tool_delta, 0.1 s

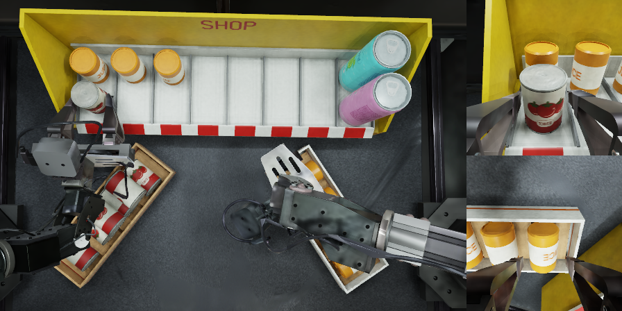R 143 642 -12, 22 97 13, -56 1 83, 51. L -218 585 120, 2 24 97, 100 0 -2, 48. Camera 708, 3 100 5, 100 -3 0

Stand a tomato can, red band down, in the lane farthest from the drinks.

R504502522500500501501 L503500496500500499505
